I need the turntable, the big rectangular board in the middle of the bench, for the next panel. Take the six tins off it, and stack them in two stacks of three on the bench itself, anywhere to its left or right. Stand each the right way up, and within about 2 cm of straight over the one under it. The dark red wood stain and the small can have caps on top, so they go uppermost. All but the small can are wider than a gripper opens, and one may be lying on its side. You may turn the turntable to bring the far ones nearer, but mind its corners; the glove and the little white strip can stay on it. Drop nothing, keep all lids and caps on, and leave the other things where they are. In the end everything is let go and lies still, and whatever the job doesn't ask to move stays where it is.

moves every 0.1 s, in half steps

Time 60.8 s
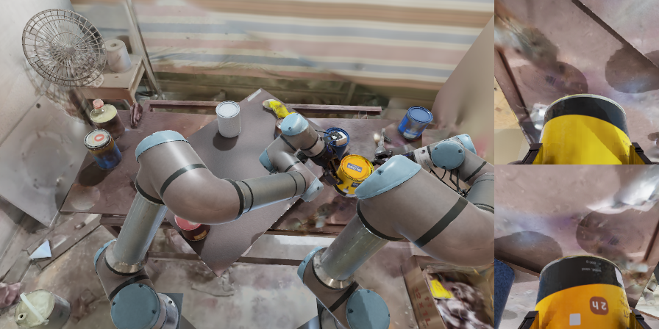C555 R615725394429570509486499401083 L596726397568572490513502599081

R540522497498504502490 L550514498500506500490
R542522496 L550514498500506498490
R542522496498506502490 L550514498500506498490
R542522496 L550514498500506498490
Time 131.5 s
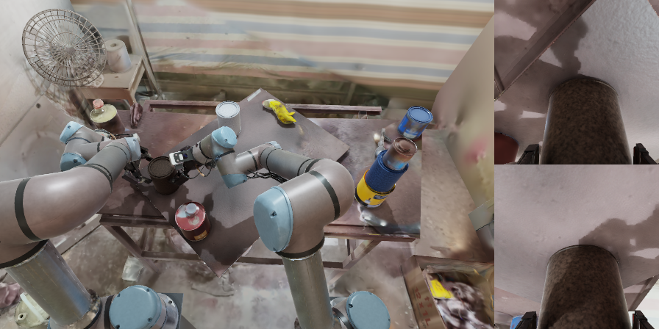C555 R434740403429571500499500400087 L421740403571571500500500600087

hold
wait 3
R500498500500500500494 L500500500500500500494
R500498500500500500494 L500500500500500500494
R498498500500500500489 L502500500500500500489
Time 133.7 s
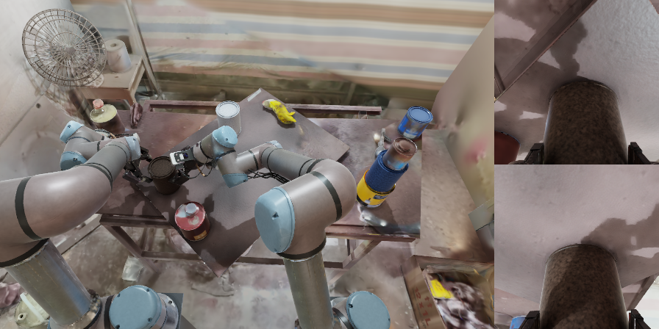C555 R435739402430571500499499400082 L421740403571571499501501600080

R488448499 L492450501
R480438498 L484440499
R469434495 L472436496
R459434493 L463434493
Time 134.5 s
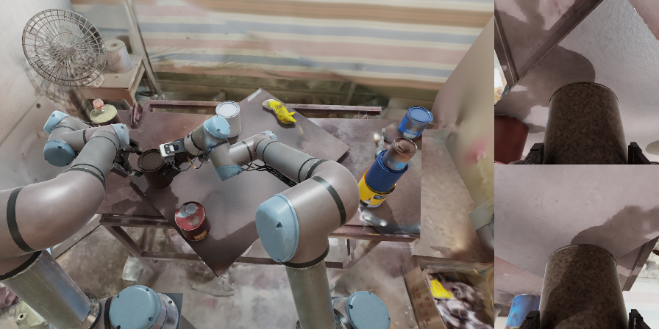C555 R429727401430571500499499400082 L414727402571571499501501600079

R478476496 L482476498
R486484497 L488484499
R490490497 L494490499
R494492499 L496492500
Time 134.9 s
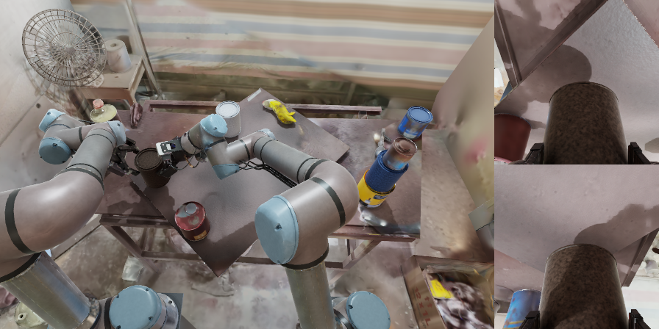C555 R427725401430571500499499400082 L413725402571571499501501600079

R494494499 L498494500
R496494498 L498496500
R496496498 L498496500
R496496498 L500496500
R486498497 L488498499
R474502496500498500490 L478502496500498500490
R463506493 L465506493
R455510494500496500490 L459510491500496500490
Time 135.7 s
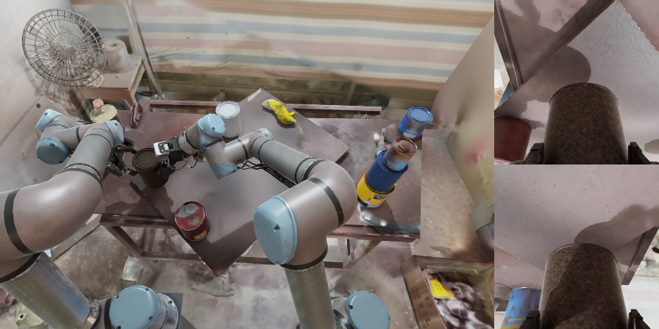C555 R425724401429571500499500400082 L411725401571571499500500600079

R451514492 L455512492
R449514492500494500490 L455512492500494500490
R449514492 L453512492
R449514492500494502490 L453512490
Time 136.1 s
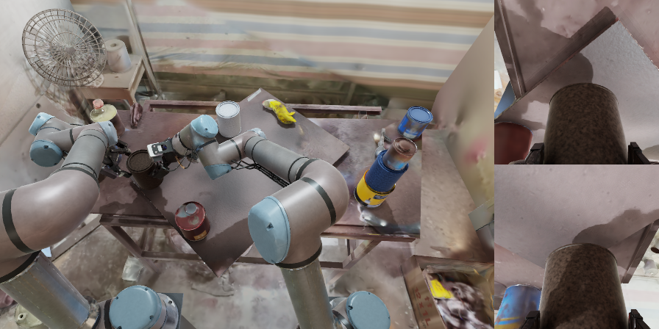C555 R419726400430571499501500400082 L405727400571571501498501600079

R459512493 L463510493
R459512493 L463510493500496500490
R459512493500496502490 L463510491
R455512492500496500490 L459510491500496500490
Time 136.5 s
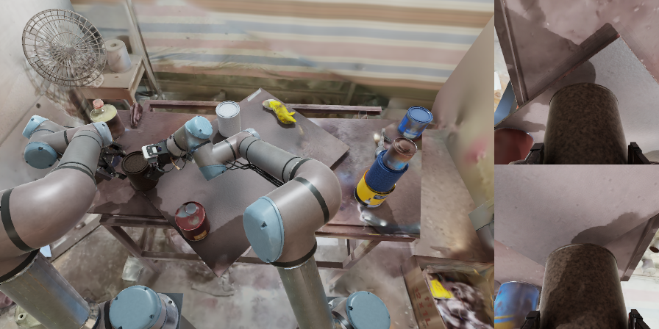C555 R415728399429571498503500400082 L401728399570571502497501600079

R451512492500494500490 L457510492500494500490
R451512492 L455512492
R449514492 L455512490
R449514490500494500490 L455512490500496500490
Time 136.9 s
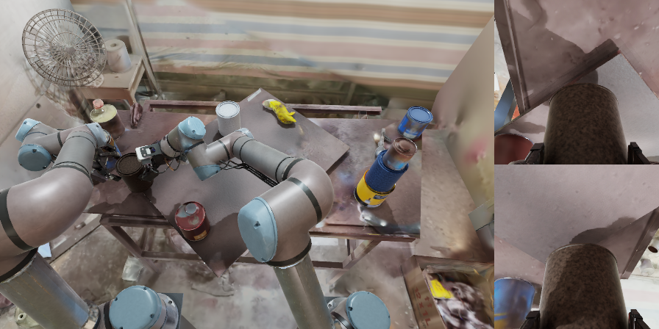C555 R410729398429571496505500400082 L396730398570571503495501600079

R449514490 L455512490500496500490
R459512491 L463510493
R459512491 L463510493500496500490
R457512492500496502490 L463510493
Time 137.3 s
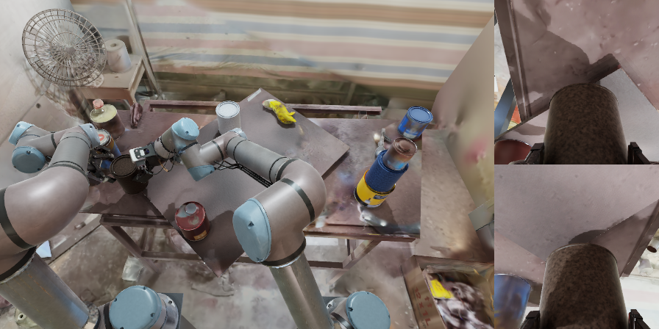C555 R404731397430571495507500400082 L390732397570571505493501600079

R455514492 L459510491500496500490
R451514492500494502490 L457512492
R449514490500494500490 L455512490500494500490
R449514490500494500490 L455512490
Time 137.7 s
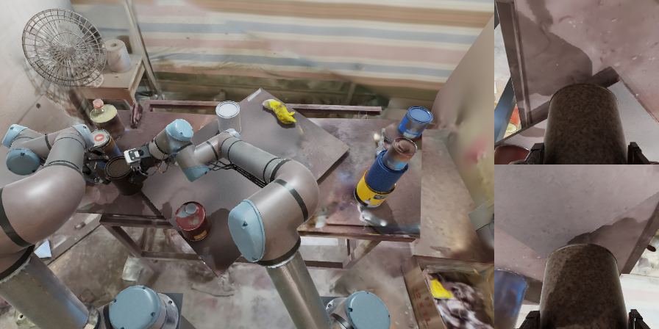C555 R400732397429571494508500400082 L385733396570571506492500600079

R449514490 L455512490
R449514490500494500490 L455512490500496498490
R459512491 L463510493
R459512491 L463510493
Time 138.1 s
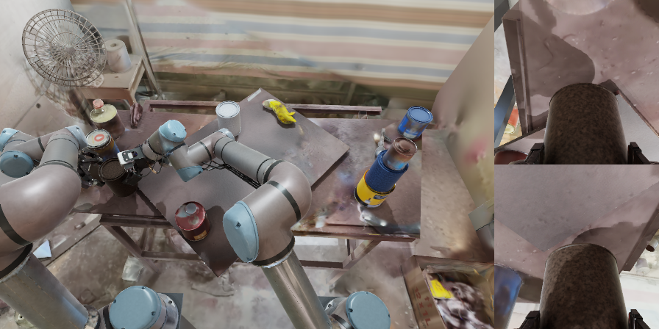C555 R394734396430571492510500401082 L379734395570571507489500599079

R457512492 L463510491500498500490
R455514490 L459512491
R451514490 L457512492500498500490
R451516490500498502490 L455512492
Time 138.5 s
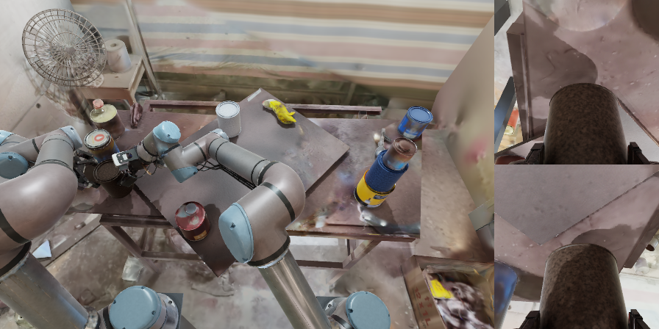C555 R390735395430571492511500401082 L375736394570571508489500599079

R449514490 L455512492500496500490
R451514490500496500490 L455512492
R453514490 L457512492
R459512491 L463510491
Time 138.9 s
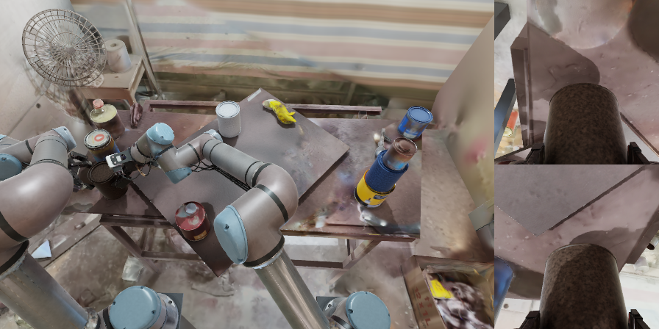C555 R384736394430571491512500401082 L370737393569571509487500599079

R465516491 L471514492
R471520492 L477518494
R475524494 L482520496
R479524494 L484522497
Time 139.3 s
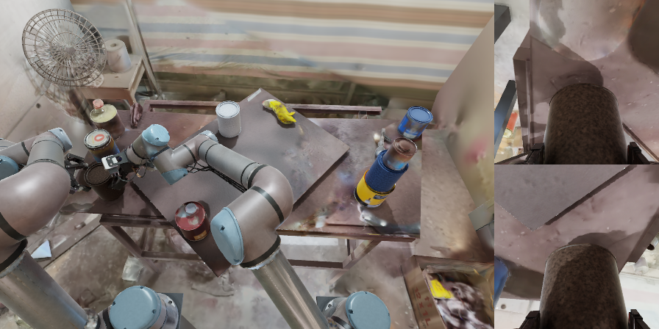C555 R380739394430571491513500401082 L366739392569571509487500599079

R482524496 L488522497
R484522495 L488520499
R484520495 L490518499
R486518497 L492516499
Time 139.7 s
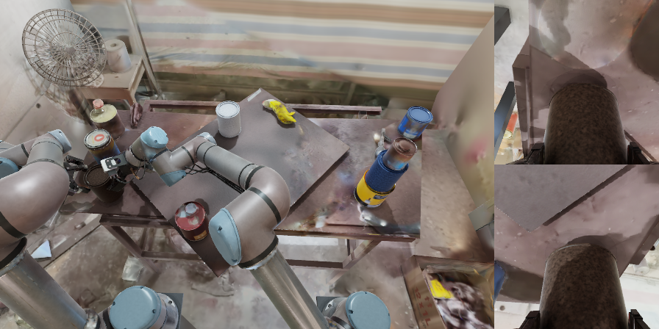C555 R379741393430571491513499401082 L364742392569571509487501599079

R488518497 L492514499
R488516497 L494514499
R490514497 L494512499
R490514497 L494510499
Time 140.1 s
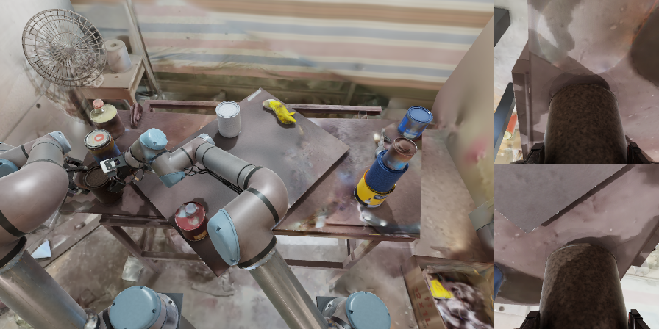C555 R378743393430571491513500401082 L363744392569571509487500599079

R490512497 L496510498
R490510497 L496508498
R492510497 L496508498
R492510497 L498508500
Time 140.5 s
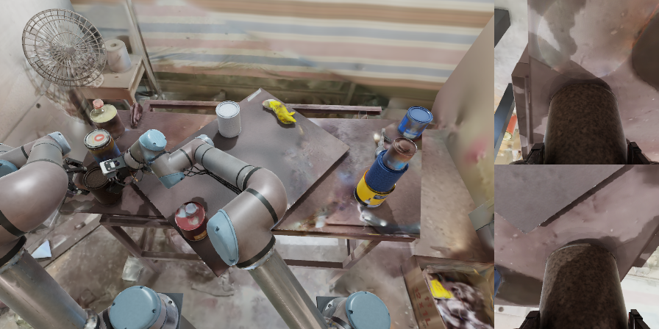C555 R377744393430571490513500401082 L362745392569571509487500599078

R492510497 L498506500
R492510497 L498506500
R492508497 L498506500
R492508497 L498506500
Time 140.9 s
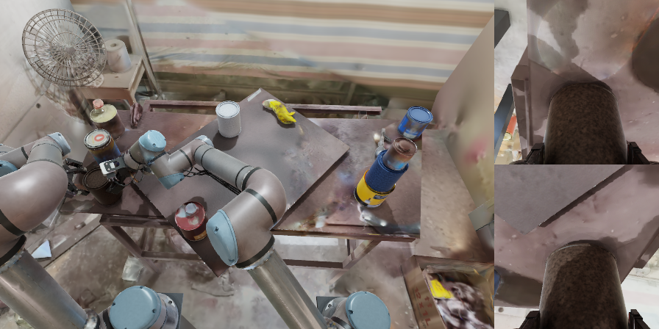C555 R376745393430571491513500401082 L362746392569571509487500599078

R492508497 L498506500
R492508497 L498506498
R492510497 L498506498
R492508497 L498506498
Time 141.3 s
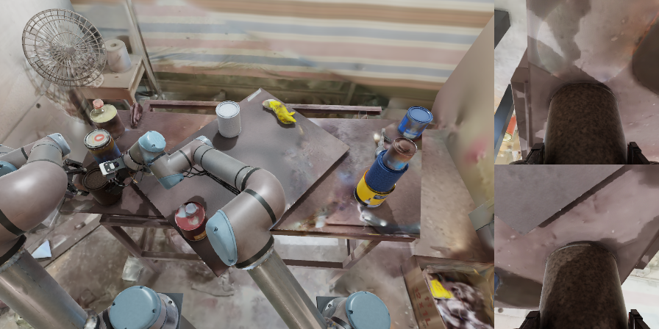C555 R376746393430571491513500401082 L361747391569571509487500599078

R494506499 L498504500
R494504499
R496504498
R496502498
R496502498
R496502498
R496502498
R496502498
R496504496 L502500500
R498506496 L502502500
R498506496
R498506496
